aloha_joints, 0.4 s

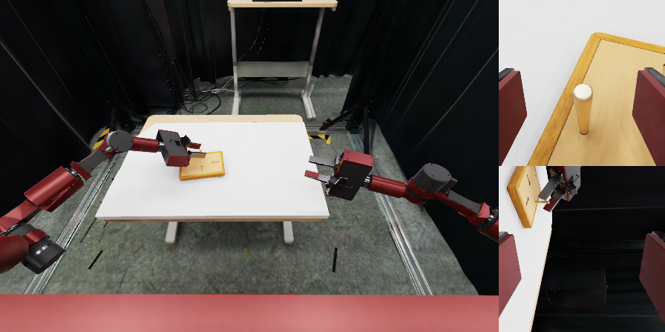R joints 157 -40 -164 -98 -14 -24 0, 533 -189 155, 34 94 0, 1 0 100, 57. L joints -124 -72 131 -82 -66 47 37, 707 195 55, 41 -75 -52, -88 -48 0, 50. Torso joints 472. Base. Head 0 48. Camera 95 0 648, 67 0 -74, 0 -100 0
[-2.158, -1.248, 2.278, -1.428, -1.152, 0.814, 0.652, 0.55, 2.737, -0.692, -2.868, -1.711, -0.246, -0.423, -0.004, 0.62, 0.472, 0.000, 0.000, 0.000, 0.000, 0.836]

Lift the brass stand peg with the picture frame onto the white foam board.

[-2.157, -1.257, 2.279, -1.416, -1.150, 0.808, 0.659, 0.55, 2.737, -0.692, -2.868, -1.711, -0.246, -0.423, -0.004, 0.63, 0.472, 0.000, 0.000, 0.000, 0.000, 0.836]
